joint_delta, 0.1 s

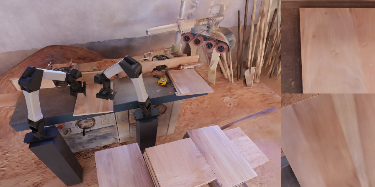R joints 50 105 66 -47 -8 -105, 236 -109 23, -7 13 -99, 42 90 9, 73. L joints -38 110 70 -28 -5 -29, 307 112 22, 36 -16 -92, -16 -98 11, 73. Camera -708 -130 927, 70 -18 -69, -25 -97 0

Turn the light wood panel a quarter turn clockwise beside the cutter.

R541471493564462589499 L502497512539561565501
